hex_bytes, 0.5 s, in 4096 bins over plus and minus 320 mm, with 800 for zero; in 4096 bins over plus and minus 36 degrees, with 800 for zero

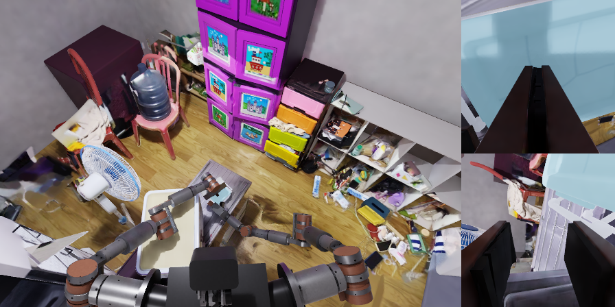R -117 1446 576, -67 33 66, 40 92 -5, 31. L -89 1445 644, 14 98 10, 83 -18 54, 0. Camera 1548, 0 84 54, 100 0 0

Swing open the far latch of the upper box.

7D285481680A8018D68CD800800800800800800FFF
